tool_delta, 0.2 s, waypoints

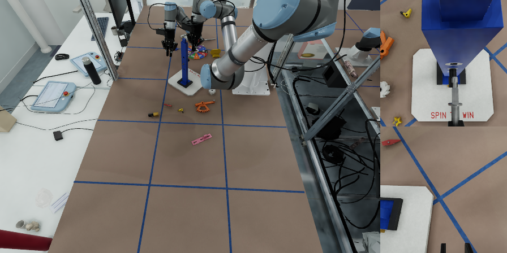R -152 870 1247, -8 92 -39, -80 17 57, 26. L 26 760 1150, -11 98 -16, -76 2 65, 9. Camera 1006, 0 82 57, 100 0 0

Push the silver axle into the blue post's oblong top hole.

R500501500500500500499 L506501501500500500491
